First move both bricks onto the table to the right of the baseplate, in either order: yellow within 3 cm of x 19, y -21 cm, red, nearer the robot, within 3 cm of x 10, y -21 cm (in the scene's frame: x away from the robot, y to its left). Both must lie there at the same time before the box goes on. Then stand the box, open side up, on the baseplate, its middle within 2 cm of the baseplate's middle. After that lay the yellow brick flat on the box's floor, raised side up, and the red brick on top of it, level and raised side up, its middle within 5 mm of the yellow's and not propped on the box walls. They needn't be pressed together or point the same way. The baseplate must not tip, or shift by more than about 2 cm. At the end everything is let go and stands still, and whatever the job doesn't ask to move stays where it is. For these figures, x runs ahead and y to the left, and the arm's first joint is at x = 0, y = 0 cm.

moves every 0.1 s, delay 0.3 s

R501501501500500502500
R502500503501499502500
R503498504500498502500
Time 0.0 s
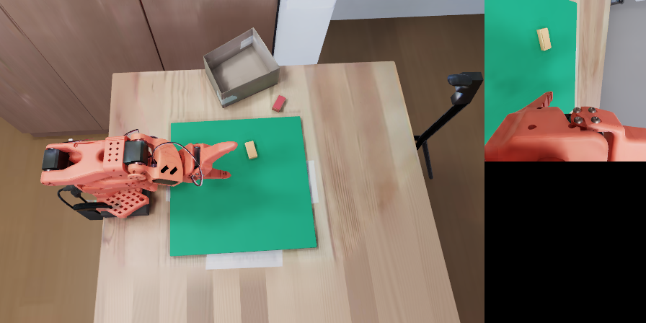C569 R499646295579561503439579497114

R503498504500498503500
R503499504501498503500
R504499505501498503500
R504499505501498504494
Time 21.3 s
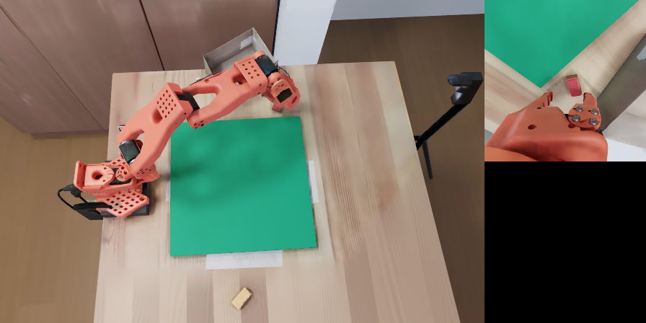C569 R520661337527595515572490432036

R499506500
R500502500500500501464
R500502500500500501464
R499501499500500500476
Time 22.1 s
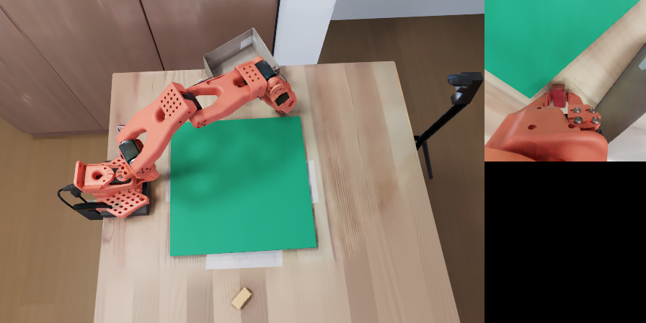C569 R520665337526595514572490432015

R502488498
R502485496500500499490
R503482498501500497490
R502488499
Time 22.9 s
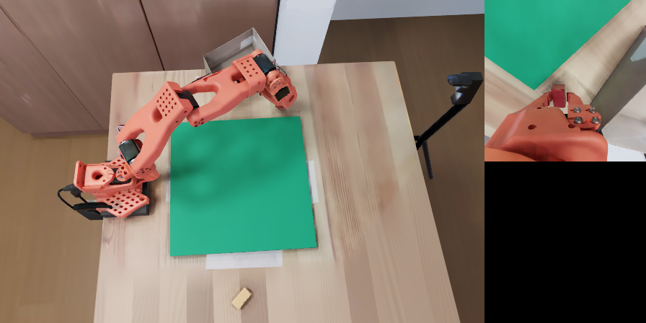C569 R520660337527595515572490432015

hold
R501498500
hold
hold
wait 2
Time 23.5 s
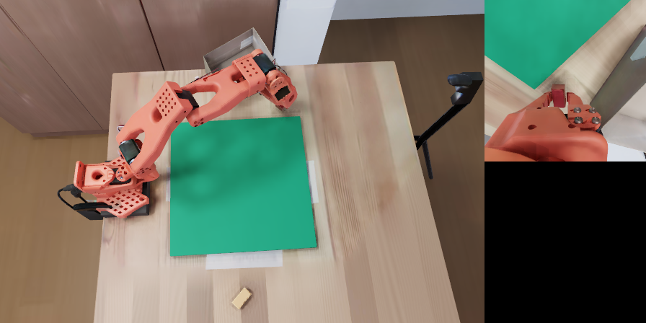C569 R520660337527595515572490432015

R504496491
R508492483498500499490
R511493472499506499490
R510496468500510499490
R506499480500507500490
R504500481500508500490
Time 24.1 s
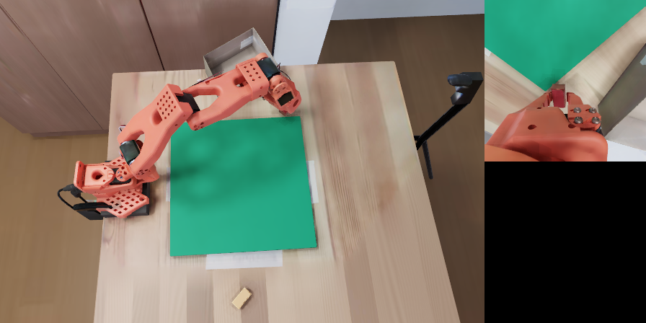C569 R522658331528595512570489430015

R506500471501512500490
R505501464501515500490
R503501465501515500490
R502501477501510500490
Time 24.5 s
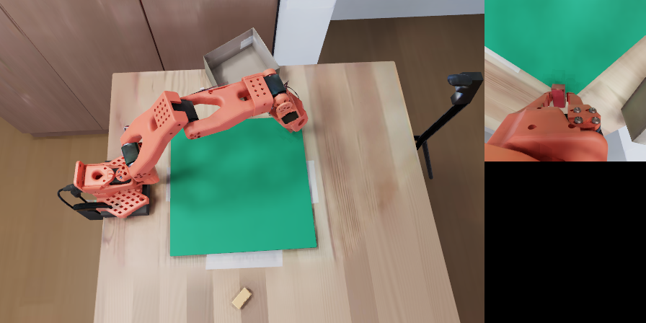C569 R525657320529595508560489421015

R500501476501511500490
R499500469501514500490
R499500472501513500490
R497500474501513500490
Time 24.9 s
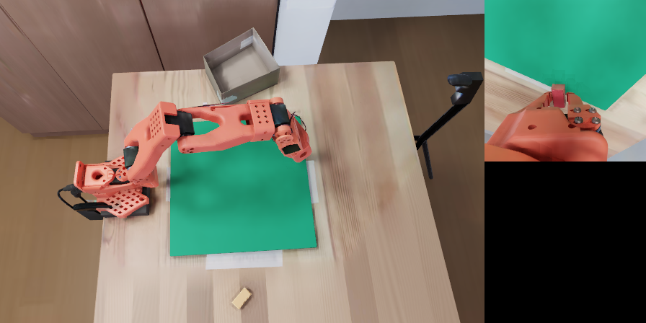C569 R526657309530595504548489413015

R496500468501515500490
R497500473501513499490
R494501475501513499490
R491500469501515499490
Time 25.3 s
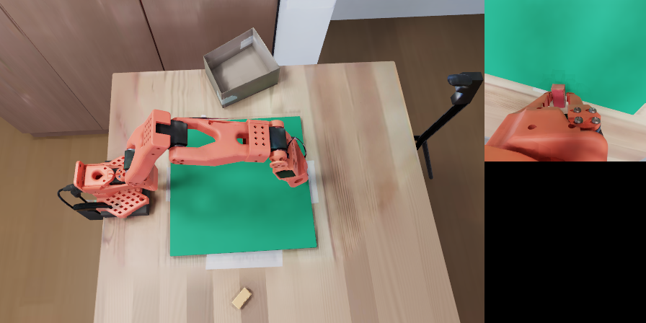C569 R525657295529596499528491404015

R493500475501512500490
R492500477501512500490
R488501471501516499490
R490501477501513499490
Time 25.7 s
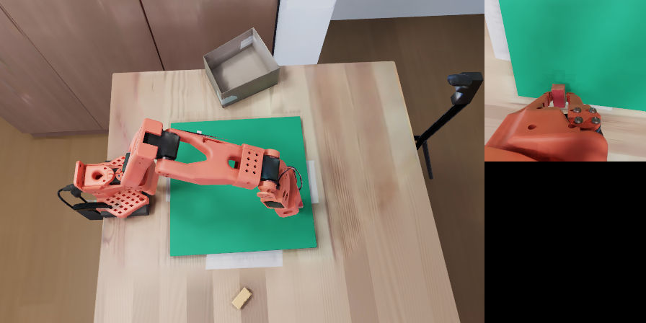C569 R522657284529596495511491401015

R488501480501512500490
R484500473501516499490
R488500479501512499490
R487500482501511500490
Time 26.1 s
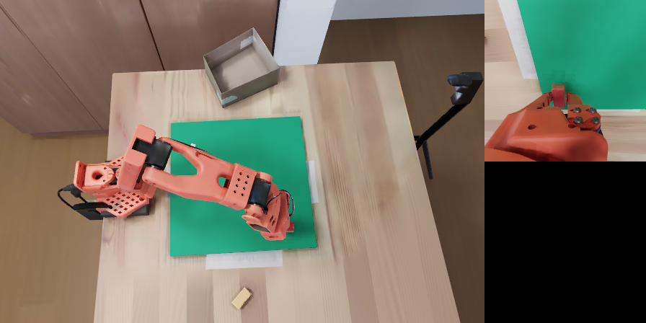C569 R517657275527596491493492401015

R482500475501516499490
R486500481500513499490
R485500484500512499490
R479500478500516499490
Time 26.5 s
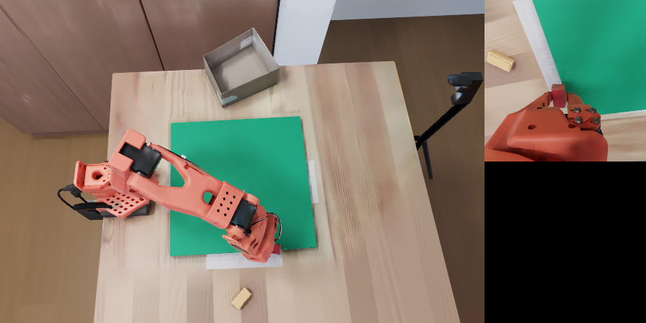C569 R511657264525596486473494404015

R484501484501512500490
R484500486500512499490
R476500481501517499490
R482501486501512499490
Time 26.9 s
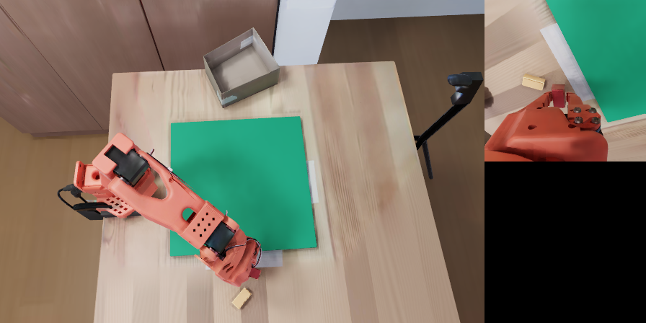C569 R504657257523596483457494410015

R483500489500512499490
R475500485500516499490
R471502484500516500490
R474503488500512500490
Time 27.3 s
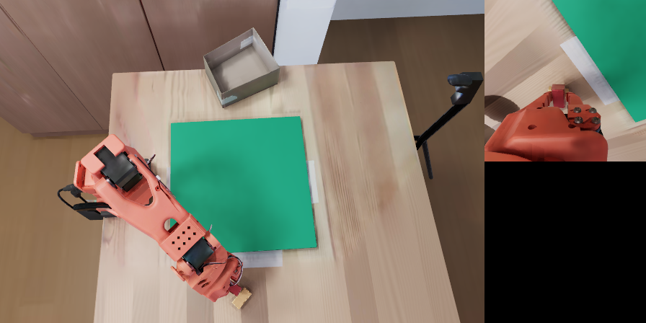C569 R496657252520596480442495419015

R480503492499508500490
R487507495499504500490
R492511497
R493511498500500501490
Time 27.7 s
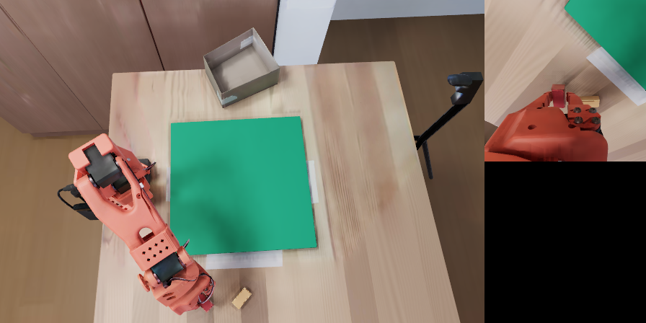C569 R486658246516596477428496431015

R493510499
R496509499
R498509500
R499509500
